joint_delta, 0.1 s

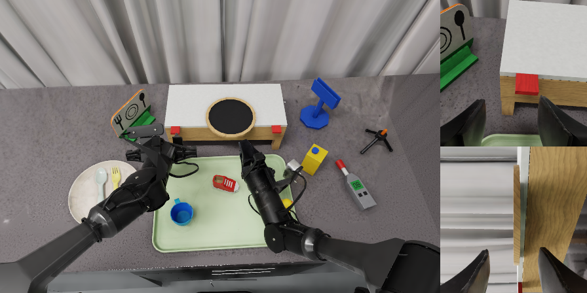R joints 49 91 -34 36 -60 70, 358 -66 137, 95 30 1, 1 0 -100, 39. L joints -39 83 -62 58 40 -80, 379 129 146, 83 2 -56, 4 -100 3, 43. Camera 4 -2 722, 53 0 -85, -2 -100 -1

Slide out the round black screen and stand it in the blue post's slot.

R501500500500500500499 L484510515600497441501
